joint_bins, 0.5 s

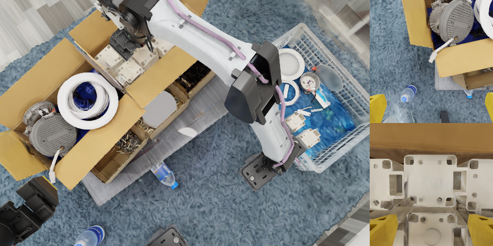R joints 15 128 125 -65 2 4, 504 -98 401, 37 7 -93, 19 -98 0, 68. L joints 12 77 99 -84 5 12, 276 275 560, 47 1 -88, -1 -100 -2, 94. Camera 148 -3 996, 15 -11 -98, -61 -79 0

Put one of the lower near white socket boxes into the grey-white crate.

128 124 119 132 129 128 186 128 128 128 128 128 128 255
